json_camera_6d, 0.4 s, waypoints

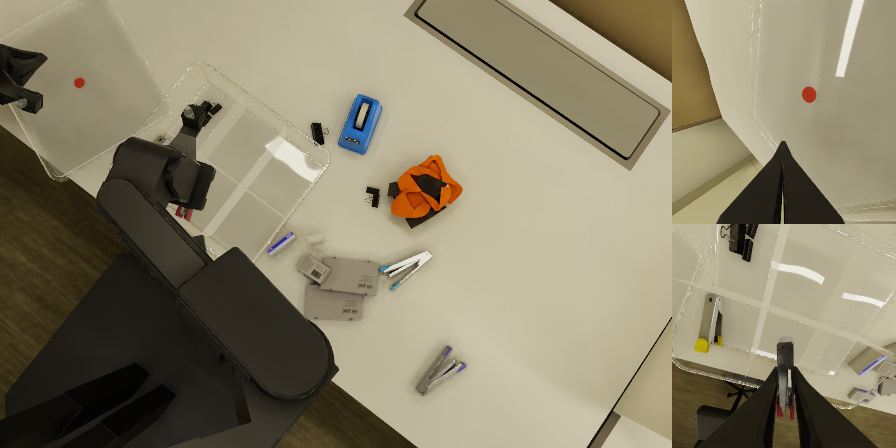R -227 -57 748, 0 8 100, 95 30 -3, 17. L -516 -289 820, 42 -47 78, -43 65 63, 0. Camera 832, 0 -12 -99
{"right": {"position": [-0.227, -0.057, 0.748], "rotation": [0.299, -0.951, 0.078, 0.954, 0.298, -0.028], "gripper": 0.017}, "left": {"position": [-0.516, -0.289, 0.820], "rotation": [0.799, 0.597, -0.065, -0.432, 0.647, 0.628], "gripper": 0.000}}

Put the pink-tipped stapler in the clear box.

{"right": {"position": [-0.285, -0.093, 0.744], "rotation": [0.525, -0.849, 0.069, 0.851, 0.522, -0.056], "gripper": 0.003}, "left": {"position": [-0.516, -0.288, 0.820], "rotation": [0.800, 0.596, -0.067, -0.430, 0.648, 0.628], "gripper": 0.000}}
